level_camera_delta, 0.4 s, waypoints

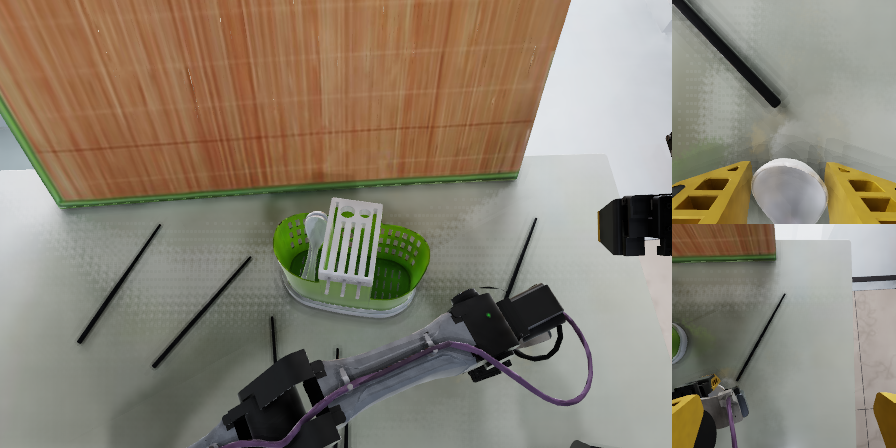R 365 534 263, -1 87 49, 100 -1 4, 93. L 222 820 190, 23 96 18, 31 11 -94, 38. Camera 849, -1 90 44, 100 1 0

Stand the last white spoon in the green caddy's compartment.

R500500500 L504391518500494467462
